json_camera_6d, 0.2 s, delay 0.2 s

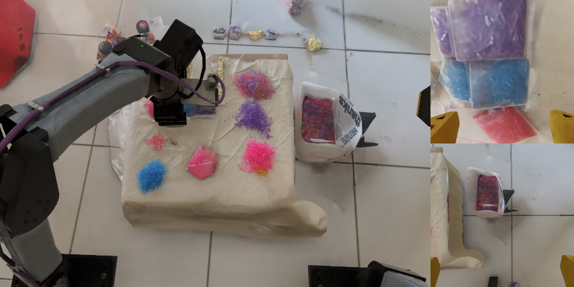R 360 -55 460, 4 -16 99, 100 6 -3, 93. L -88 -95 728, 7 11 99, 3 99 -11, 67. Camera 716, -1 -31 -95
{"right": {"position": [0.360, -0.055, 0.460], "rotation": [0.051, -0.986, -0.160, 0.998, 0.056, -0.028], "gripper": 0.093}, "left": {"position": [-0.088, -0.095, 0.728], "rotation": [0.997, -0.037, -0.062, 0.030, 0.993, -0.110], "gripper": 0.067}}

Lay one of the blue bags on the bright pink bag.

{"right": {"position": [0.360, -0.055, 0.460], "rotation": [0.051, -0.986, -0.161, 0.998, 0.056, -0.028], "gripper": 0.093}, "left": {"position": [-0.081, -0.093, 0.747], "rotation": [0.996, -0.049, -0.078, 0.040, 0.993, -0.110], "gripper": 0.067}}
